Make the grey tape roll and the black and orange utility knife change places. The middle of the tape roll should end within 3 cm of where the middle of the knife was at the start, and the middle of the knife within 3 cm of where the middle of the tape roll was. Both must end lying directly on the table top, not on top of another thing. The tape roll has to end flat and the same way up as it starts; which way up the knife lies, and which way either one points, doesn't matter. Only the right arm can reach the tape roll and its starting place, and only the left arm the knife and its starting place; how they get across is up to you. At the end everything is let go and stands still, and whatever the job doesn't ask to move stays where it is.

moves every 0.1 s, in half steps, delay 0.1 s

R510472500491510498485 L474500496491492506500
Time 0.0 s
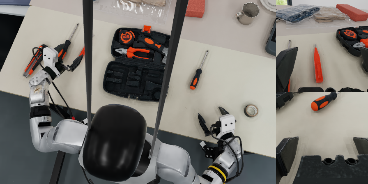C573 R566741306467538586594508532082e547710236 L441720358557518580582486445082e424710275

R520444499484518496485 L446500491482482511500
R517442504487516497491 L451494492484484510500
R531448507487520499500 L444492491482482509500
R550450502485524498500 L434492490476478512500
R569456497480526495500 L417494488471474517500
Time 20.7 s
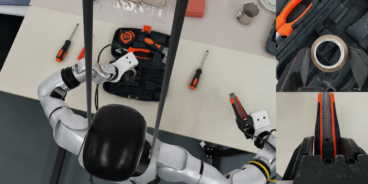C573 R595730299482569570597500524037e565684243 L488728340549580535557501418047e429693308

R564516511494550501490 L427496528500470498490
R556532509496544501490 L425498529500470498490
R544552504496540501490 L422498527500470498490
R537566499494536501490 L423498529500470498490
R525560494491520498490 L422498527500470500490
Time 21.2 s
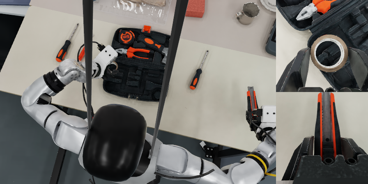C573 R604737304502568574600502495037e565689247 L471728346540580544574500433047e420690300

R516556488491510498490 L420498528502468500490
R509550485493502496490 L418498526502468500490
R503536487493500498490 L419498524500468500490
R503520489493498498490 L417496524502468500490
R502512491495498497518 L415500521500468500490
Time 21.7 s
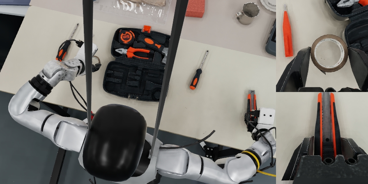C573 R606744302505569572600502491037e564694251 L456728350530580552587500450047e415686294

R501510494496498499518 L410500520500466500490
R499508494496498499513 L412498519500468500490
R498478492 L415498515502468500490
R498448490 L417498514502470500490e493500479
R497448497 L439498511500478500490e497504486
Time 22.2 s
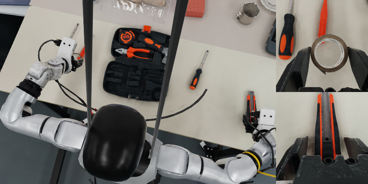C573 R606740300505571570600500492053e565690248 L438728354518580558596498473047e412683289

R497440497502500501529 L432500508500476502490
R497438480500502502529 L417504504499472504490
R497424472502502500517 L407504506499468504490
R495442489506500501500 L406498511501468504490
R499458504508500500500 L403502507499468504490
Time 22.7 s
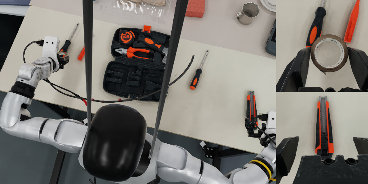C573 R606729295505572569600501492081e565681242 L424729355508579560599498490047e412684287

R503474503 L402504503499468504490
R503488495 L400504504499466504490
R501496498 L398506502498466507490
R501498498 L402508502498466507490
R503500495 L417538496495472505490
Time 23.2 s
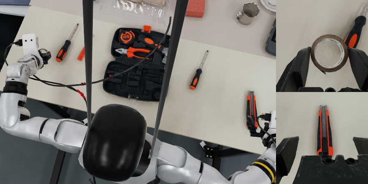C573 R606726296505570571600501492081e565678240 L405729358492579561599497516047e412685288

R503500495 L433562494495476505490
R505502497 L440580490493480506490
R503502497 L452564487494486508490
R501502498 L464546486494492508490
R501504496 L476536487494496508490
